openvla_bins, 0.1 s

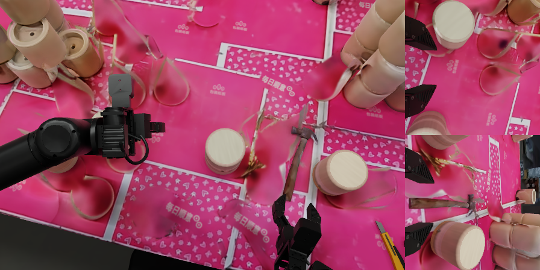R 267 193 859, 27 -51 82, 94 32 -12, 69. L -159 -17 823, -2 1 100, 100 -4 2, 62. Camera 1021, 0 -31 -95

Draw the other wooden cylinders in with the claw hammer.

done
